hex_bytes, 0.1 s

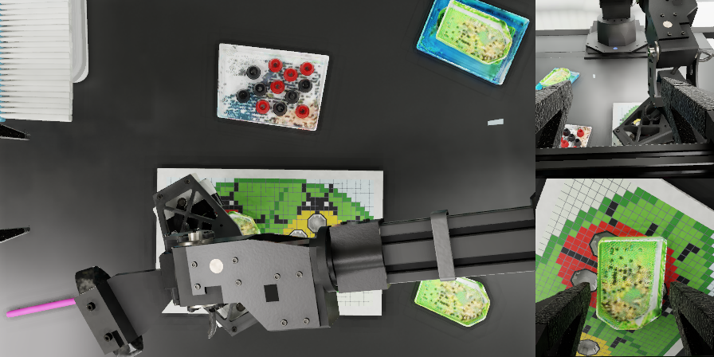R -49 696 -63, -1 100 1, -49 -1 87, 58. L -177 452 1, 100 4 0, 0 -1 -100, 59. Camera 730, 1 100 1, 100 -1 0

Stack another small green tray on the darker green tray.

8057FB7FD80080080001F800800800800800800000
